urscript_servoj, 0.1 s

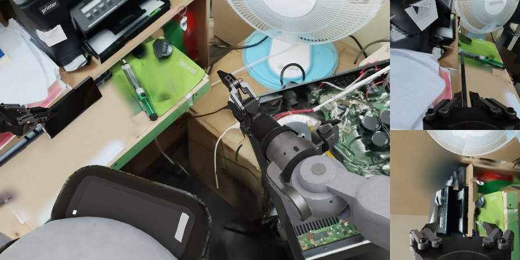R joints -161 -39 99 120 161 23 -5, 495 40 230, 64 70 -32, -11 -33 -94, 89. L joints 49 4 35 -93 -87 -17 26, 414 422 64, 68 -48 -56, -43 -87 23, 15. Camera -9 -58 1042, 44 14 -89, 30 -95 0
servoj([-2.8054, -0.6785, 1.7206, 2.0874, 2.8035, 0.4048, -0.0952]) # right
rq_move(4) # right
servoj([0.8549, 0.0738, 0.6115, -1.6221, -1.5161, -0.2919, 0.4475]) # left
rq_move(213) # left

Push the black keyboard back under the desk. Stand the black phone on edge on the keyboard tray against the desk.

rq_move(3) # right
servoj([0.8549, 0.0742, 0.6096, -1.6230, -1.5156, -0.2889, 0.4469]) # left
rq_move(217) # left
